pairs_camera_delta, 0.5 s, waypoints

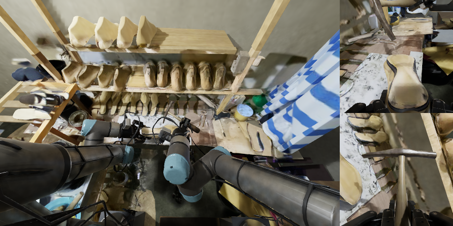R 65 47 641, 16 -40 90, 38 -82 -43, 24. L -121 117 729, 80 18 57, 20 82 -54, 59. Camera 752, -2 -57 -82

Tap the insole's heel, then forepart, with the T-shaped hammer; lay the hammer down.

R: position x=-90 y=+21 z=-13 rotation rx=+7.5 ry=-0.9 rz=-13.9 grip=-24 | L: position x=+0 y=+0 z=+0 grip=-40
